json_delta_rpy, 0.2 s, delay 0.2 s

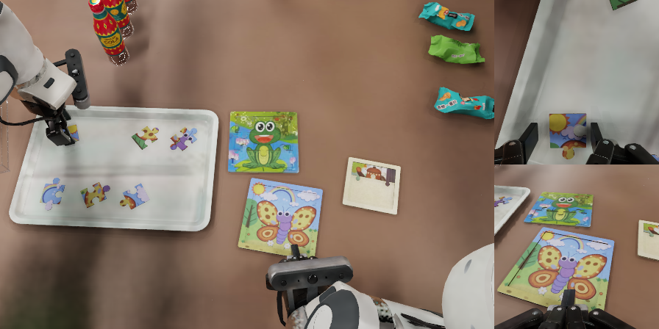R 212 -83 40, 76 10 -64, 13 -99 0, 0. L 470 409 20, -2 0 -100, -94 -35 2, 60. Camera 8 -14 861, 42 3 -91, 4 -100 -1

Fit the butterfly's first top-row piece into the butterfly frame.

{"left": {"position": {"x": -0.3, "y": 0.2, "z": -0.2}, "grip": 0.69}}
